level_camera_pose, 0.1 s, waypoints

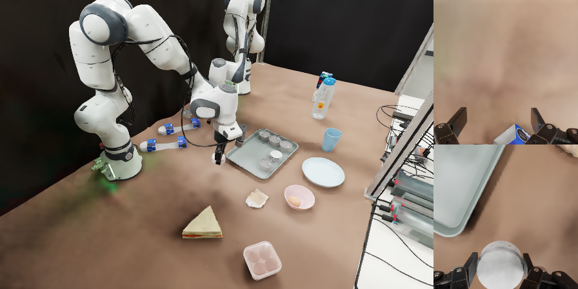R 16 717 773, -8 100 2, -24 0 -97, 63. L -28 743 1132, -12 99 6, -39 1 -92, 87. Camera 801, 0 64 77, 100 0 0
R504679443492600502476500403063 L493686533488599506461501408087

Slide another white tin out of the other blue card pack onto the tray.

R516682442490599503469500405022 L483684540486599505468500405087
